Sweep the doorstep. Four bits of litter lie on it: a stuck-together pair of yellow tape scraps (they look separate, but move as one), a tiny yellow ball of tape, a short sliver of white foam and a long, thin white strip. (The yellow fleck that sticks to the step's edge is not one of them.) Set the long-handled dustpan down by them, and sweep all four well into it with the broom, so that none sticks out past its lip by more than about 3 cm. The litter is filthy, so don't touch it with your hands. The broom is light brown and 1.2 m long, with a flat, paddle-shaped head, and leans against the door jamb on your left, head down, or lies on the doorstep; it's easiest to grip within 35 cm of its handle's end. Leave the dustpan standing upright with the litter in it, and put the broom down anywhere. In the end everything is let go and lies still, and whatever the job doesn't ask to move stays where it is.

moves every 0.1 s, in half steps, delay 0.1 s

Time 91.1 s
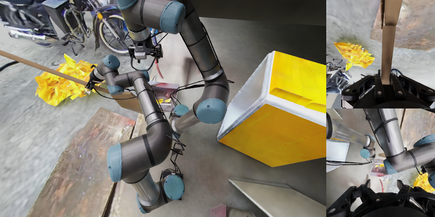C557 R483604388507595531400506505087 L376655392424565507494503400027

L386678451438488489490
L358732420419486481490
L394678434438490485490
L367734396419488477490
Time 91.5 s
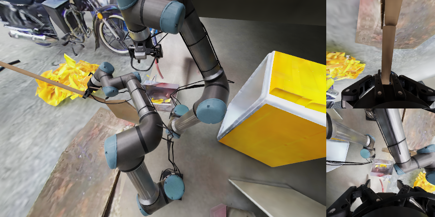C557 R483604388507595531400506505087 L362677386428568484499476403027

L400682415437490481490
L377740371416488471490
L406686396435492477490
L390738350418490467490
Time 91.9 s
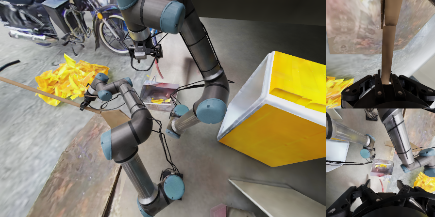C557 R483604388507595531400506505087 L348702374435565461499448415027

L418684381437494473490
L409728339423492463490
L433674375442494470490
L431704341431494462490
